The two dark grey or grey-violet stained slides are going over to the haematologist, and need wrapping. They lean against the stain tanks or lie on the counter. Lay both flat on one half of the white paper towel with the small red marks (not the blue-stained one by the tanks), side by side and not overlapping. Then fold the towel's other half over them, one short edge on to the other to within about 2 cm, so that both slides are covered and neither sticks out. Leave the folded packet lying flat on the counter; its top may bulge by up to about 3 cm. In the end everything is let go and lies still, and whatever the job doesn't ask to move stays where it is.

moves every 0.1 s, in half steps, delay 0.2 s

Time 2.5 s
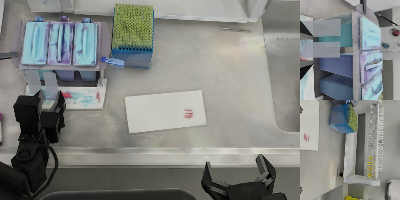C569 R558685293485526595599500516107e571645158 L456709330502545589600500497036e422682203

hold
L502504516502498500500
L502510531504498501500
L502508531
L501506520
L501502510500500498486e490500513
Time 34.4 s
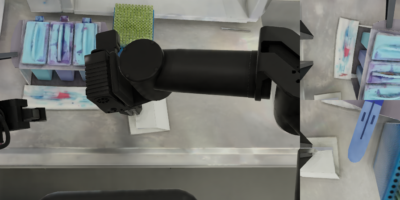C569 R506706320532595503594468513009e566622299 L454687308527592529595470508038e372620243

R490518501
R492516499501500496492
R494514499
R492512499501500496492e480496501
R492512499e480496501
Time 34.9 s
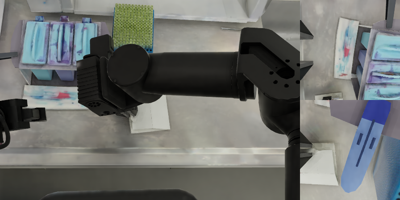C569 R505710320536593504593464512009e561623299 L454687308527592529595470508038e372620243

R492506501
R495500503
R496498501
R496498501
R496498501
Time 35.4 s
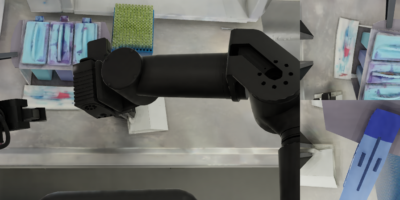C569 R504713320537593504592463512009e558623299 L454687308527592529595470508038e372620243

hold
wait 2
R500498500500500500514
R500498500500500500514
R500500500500498500511
hold
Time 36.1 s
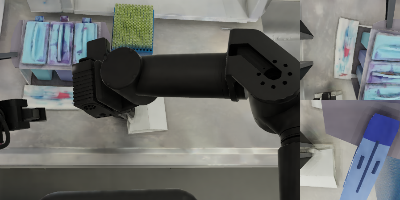C569 R503712320537593504592463512014e557623299 L454687308527592529595470508038e372620243

hold
hold
hold
R494480499
R490460499
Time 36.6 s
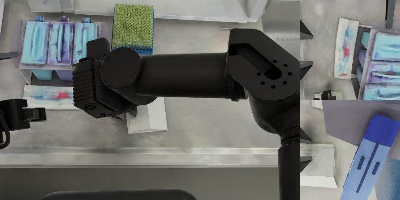C569 R503712320537593504592463513020e558623299 L454687308527592529595470508038e372620243

R493444495501500506539
R501440490503500510539
R520446485503500521528
R531452478504500531510
R544456476503500533500
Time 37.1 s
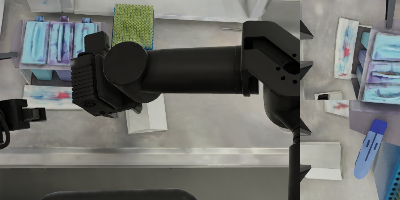C569 R503702318532595505594468513053e564618299 L454687308527592529595470508038e372620243

R544456474503500533500
R542460476501500533500
R542462478502500531500e601478454
R526476488502500516500e559482472
R513490496
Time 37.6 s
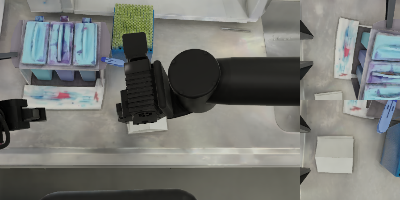C569 R512692311504600507599496513059e589613293 L454687308527592529595470508038e372620243

hold
hold
hold
hold
hold
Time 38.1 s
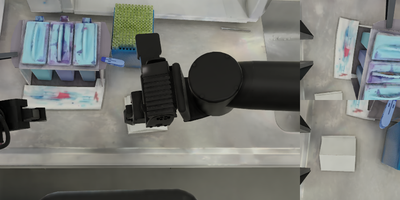C569 R514690310499600508599500514059e595611290 L454687308527592529595470508038e372620243

hold
hold
hold
hold
hold
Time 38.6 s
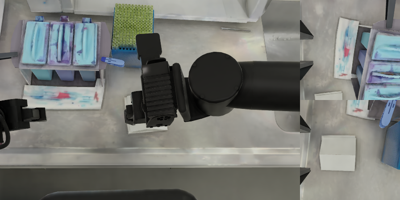C569 R514690310499600508599500514059e595611290 L454687308527592529595470508038e372620243

hold
hold
hold
hold
hold
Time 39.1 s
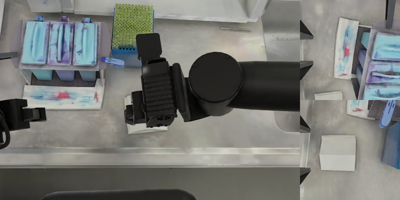C569 R514690310499600508599500514059e595611290 L454687308527592529595470508038e372620243

done
